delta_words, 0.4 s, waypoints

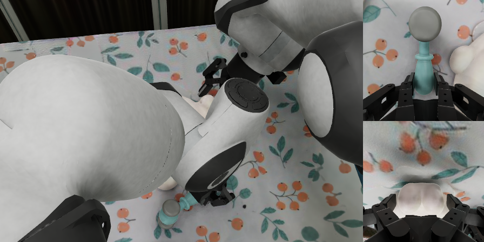R 71 796 447, -51 81 -28, 48 0 -88, 85. L 38 806 255, -17 98 -13, -62 -1 78, 30. Camera 834, 0 89 46, 100 0 0

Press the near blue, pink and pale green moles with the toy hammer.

R away 1 tipaway 0 close 54 L left 2 up 62 away 3 tipaway 1 ccw 11 tipright 1 close 30
